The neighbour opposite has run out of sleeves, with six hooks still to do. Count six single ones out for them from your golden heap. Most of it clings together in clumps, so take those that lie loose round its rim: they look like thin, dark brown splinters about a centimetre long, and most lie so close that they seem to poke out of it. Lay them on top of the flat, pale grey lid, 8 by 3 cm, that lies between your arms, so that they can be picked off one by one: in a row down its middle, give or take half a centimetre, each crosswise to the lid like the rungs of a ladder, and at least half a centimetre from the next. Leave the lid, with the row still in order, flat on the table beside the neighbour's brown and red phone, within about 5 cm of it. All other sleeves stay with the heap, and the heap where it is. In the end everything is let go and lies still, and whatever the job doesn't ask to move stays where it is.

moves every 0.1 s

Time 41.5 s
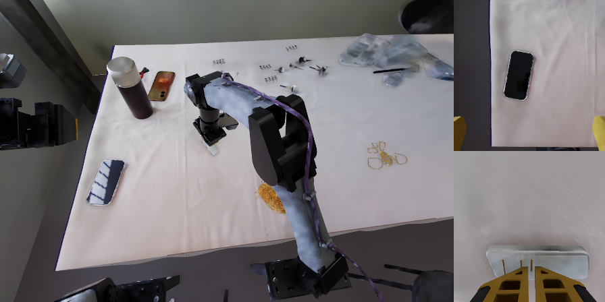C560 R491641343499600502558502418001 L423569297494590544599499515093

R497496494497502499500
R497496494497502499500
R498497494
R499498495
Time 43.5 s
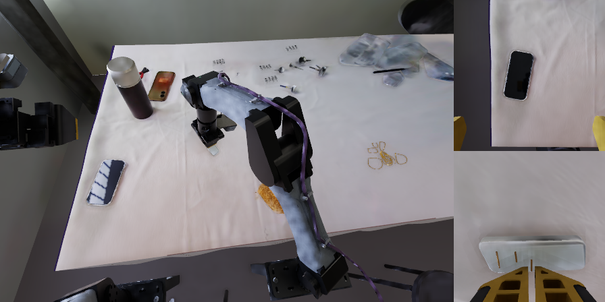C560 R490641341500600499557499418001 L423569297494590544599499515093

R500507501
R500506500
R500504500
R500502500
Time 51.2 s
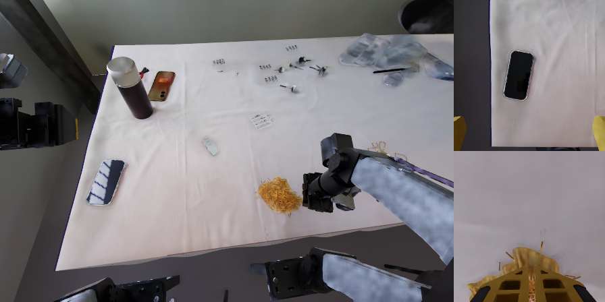C560 R563637293500600501489501401001 L423569297494590544599499515093

R442480540499486500500
R439485542499486500500
R439487543499485500500
R439488544499484500500
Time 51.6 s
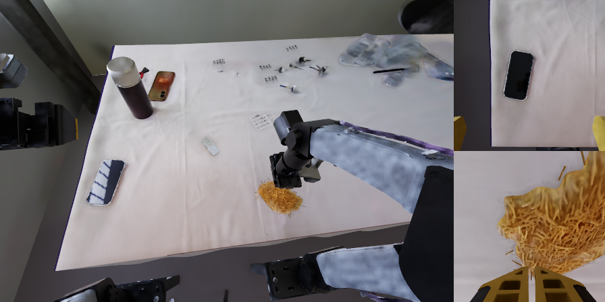C560 R542635307500600500511500401001 L423569297494590544599499515093

R438489544499482500500
R438491544499480500500
R438493541499479500500
R439495540498478499500
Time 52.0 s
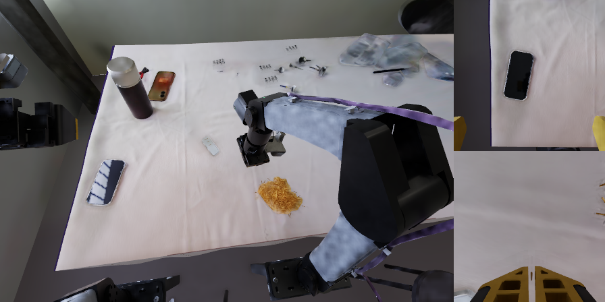C560 R521635323499600502532502405001 L423569297494590544599499515093

R442497536498478499500
R445498533497479499500
R454500526497482498500
R459502522496484498500
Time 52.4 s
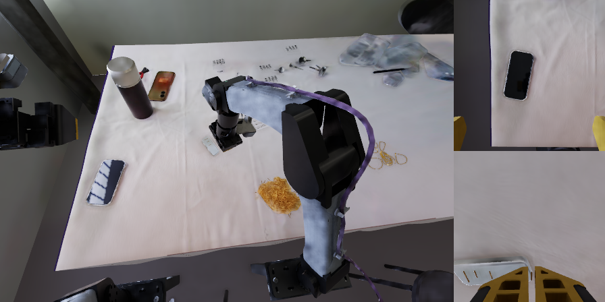C560 R502637336498600503549504413001 L423569297494590544599499515093

R469504514496489497500
R476506509496492497500
R487504501496495497500
R494503498496497498500
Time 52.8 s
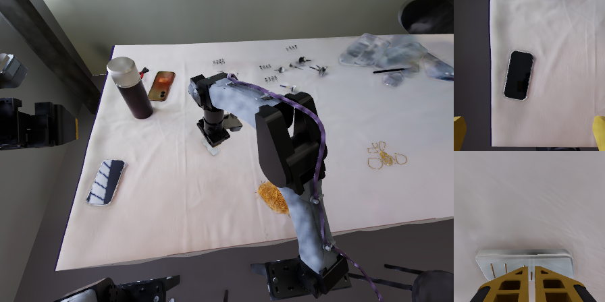C560 R494640341499600502555502417001 L423569297494590544599499515093

R498499496497498498500
R499497497498498499500
R498496498
R498496498
R498496498
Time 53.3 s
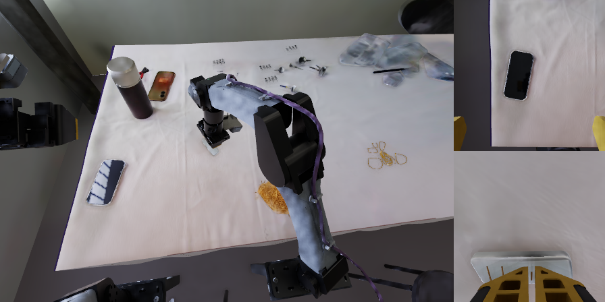C560 R494641340499600501555501417001 L423569297494590544599499515093

R498496498
R498496498
R498498498
R499500497
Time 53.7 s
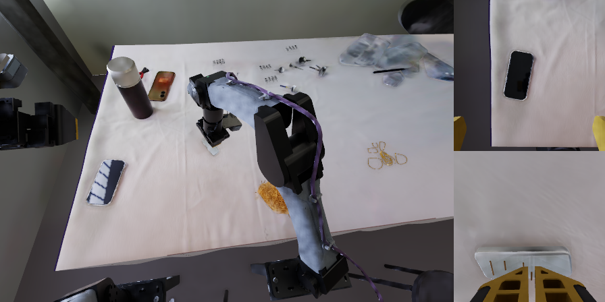C560 R494640340499600500556501417001 L423569297494590544599499515093

R499501498
hold
hold
hold
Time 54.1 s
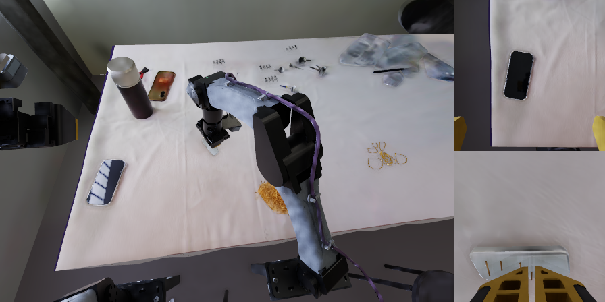C560 R494640340500600499557499418001 L423569297494590544599499515093

hold
R500501500
R501504499
R501505499
R501507499
R501508499
R501509499
R501509499
R501508500
R501508500
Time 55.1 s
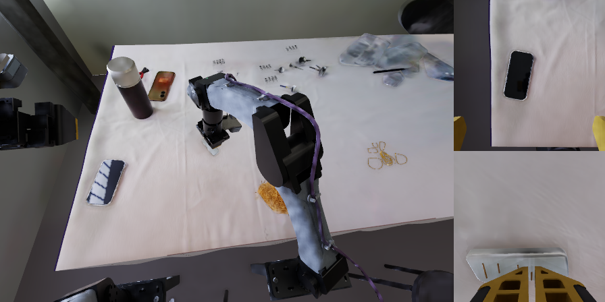C560 R494641340500600499557499418001 L423569297494590544599499515093

R501507500
R501507500
R500504500
R499500502
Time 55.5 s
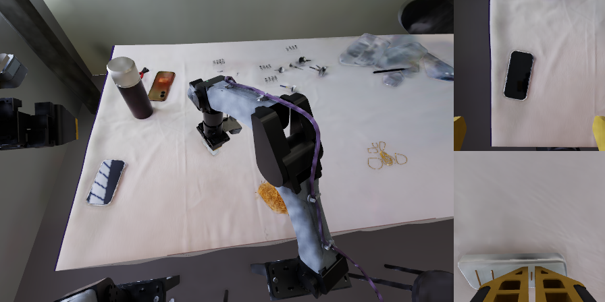C560 R494643339501600498557498418001 L423569297494590544599499515093

R499500502
R499500502
R499499502
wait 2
R500499501501500500514
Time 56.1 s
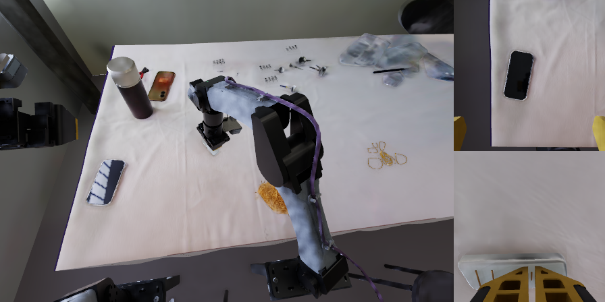C560 R494643339501600499557499418002 L423569297494590544599499515093

R500499500500500500507
R499493501501500501500
R498487503503500502500
R497478504505500503500
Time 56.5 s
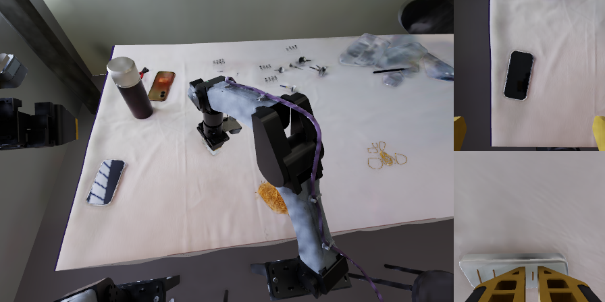C560 R494643339500600500557500418005 L423569297494590544599499515093

R496470506506500504500
R501466501505500504500
R507462495504501503500
R523464481503505502500
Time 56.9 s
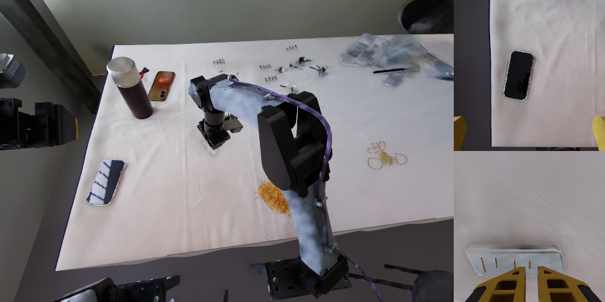C560 R495639338498600502557503418005 L423569297494590544599499515093

R537468470502509501500
R547475461501513500500
R550478463502517501500
R551484465502520501500
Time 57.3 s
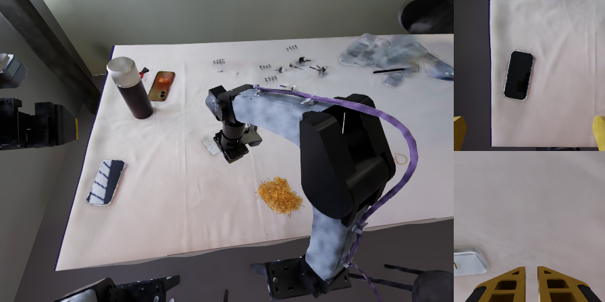C560 R510635323500600499550499413005 L423569297494590544599499515093

R550488465502522501500
R549492465502522501500
R549494464502522501500
R546497465502521501500
